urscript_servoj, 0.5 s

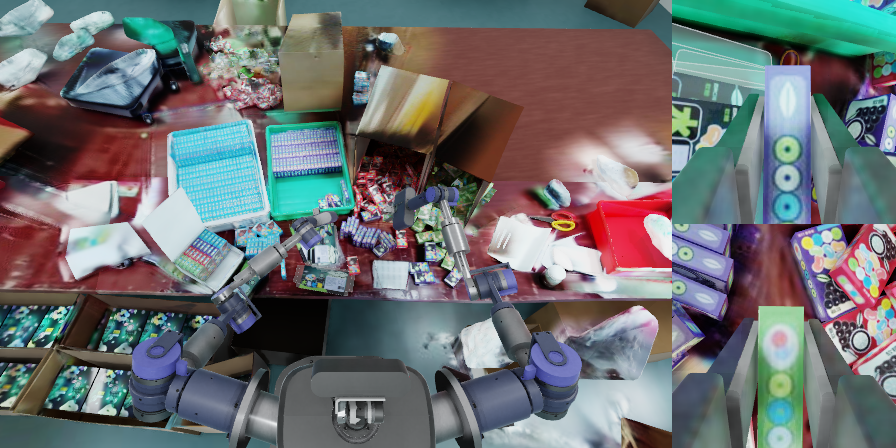R joints 153 -76 -100 -35 37 79 -77, 740 -182 106, 25 39 -89, 97 -11 22, 17. L joints 37 91 -45 -48 -21 55 -66, 742 79 76, 54 -29 -79, 12 -90 41, 17. Camera -112 44 1454, 52 0 -85, 0 -100 1
servoj([2.6680, -1.3319, -1.7367, -0.6191, 0.6427, 1.3763, -1.3431]) # right
rq_move(207) # right
servoj([0.6498, 1.5820, -0.7935, -0.8382, -0.3628, 0.9566, -1.1571]) # left
rq_move(207) # left

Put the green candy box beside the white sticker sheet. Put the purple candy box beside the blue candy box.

servoj([2.6331, -1.3404, -1.7321, -0.6958, 0.6220, 1.3914, -1.2230]) # right
rq_move(214) # right
servoj([0.6802, 1.5624, -0.7898, -0.9213, -0.3355, 1.0295, -1.1726]) # left
rq_move(216) # left
